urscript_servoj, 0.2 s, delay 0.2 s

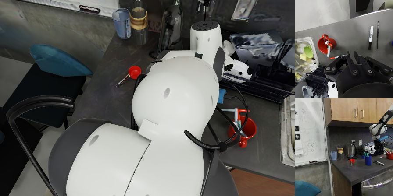R joints -25 -8 19 -137 -16 125 9, 449 -102 121, -11 -25 -96, 11 96 -26, 26. Camera 14 -17 836, 47 17 -86, 31 -95 -2
servoj([-0.4447, -0.1310, 0.3371, -2.3924, -0.2811, 2.1745, 0.1499])
rq_move(181)

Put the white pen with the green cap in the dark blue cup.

servoj([-0.5002, -0.3011, 0.3122, -2.5758, -0.4449, 2.4141, 0.2667])
